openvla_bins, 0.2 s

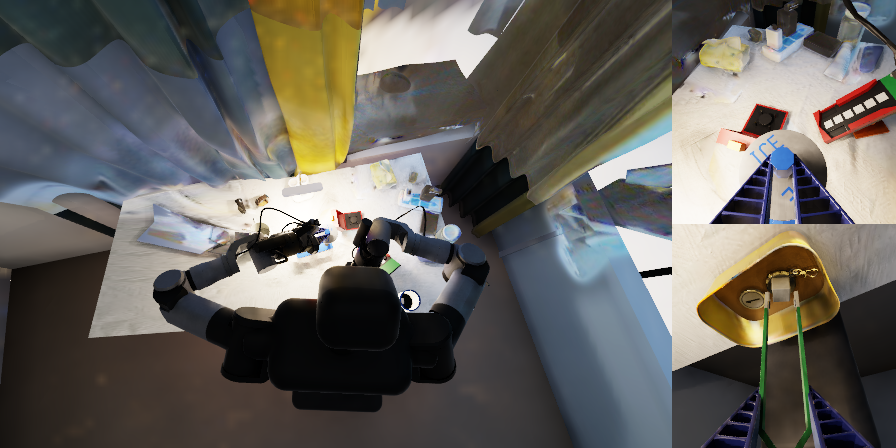R 62 245 1118, -24 71 66, 89 43 -13, 37. L -33 31 1158, 76 -23 60, 46 84 -27, 18. Camera 1297, 1 -30 -95

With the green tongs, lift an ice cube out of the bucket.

128 124 113 128 128 128 86 128 128 128 128 128 128 0
